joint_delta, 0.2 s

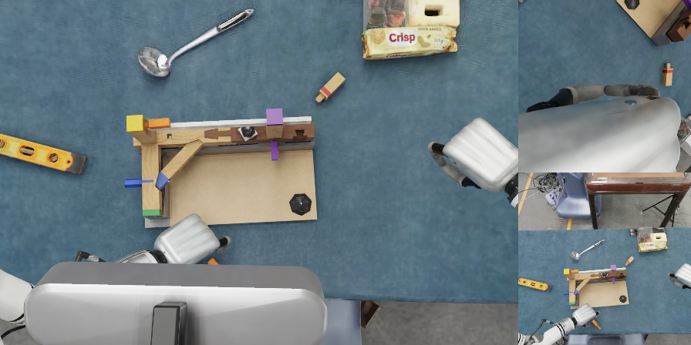R joints 50 -59 -39 -65 -93 88 30, 383 -354 214, -1 28 -96, 72 66 18, 0, tips 6 102 106, -9 108 141, -17 78 93, -35 75 87, -51 83 81. L joints -55 -88 15 -108 63 56 35, 220 55 52, -36 -34 -87, 68 -73 0, 41, tips 0 87 125, 19 123 151, 18 81 75, 34 84 74, 51 87 68. Camera 226 -42 1136, 15 0 -99, 0 -100 0

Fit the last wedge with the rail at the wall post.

Ri500500500m500500500r500500500l500500500 L513467504543511499490497t500500500i500500500m500500500r500500500l500500500
